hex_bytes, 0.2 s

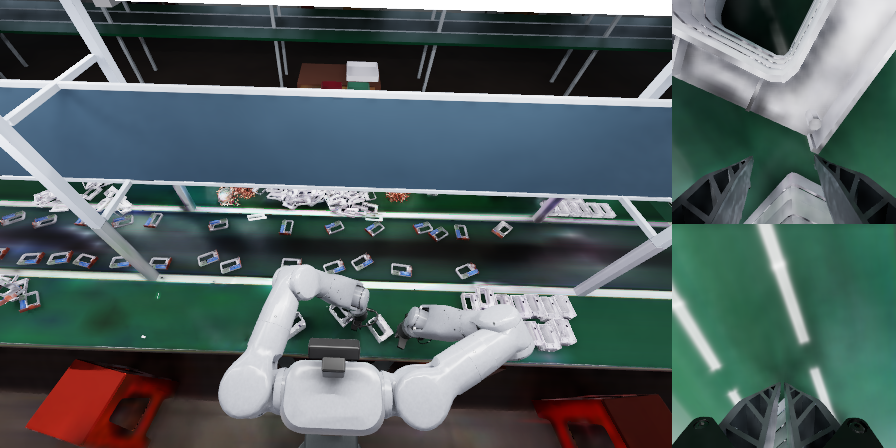R 276 1243 371, -20 98 9, -37 1 -93, 2. L 135 1244 422, 19 98 -9, 38 1 92, 42. Camera 1263, 1 79 62, 100 -1 0

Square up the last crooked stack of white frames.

7F788680F86D7FE9C4FAC7FA8908008578029C17FC
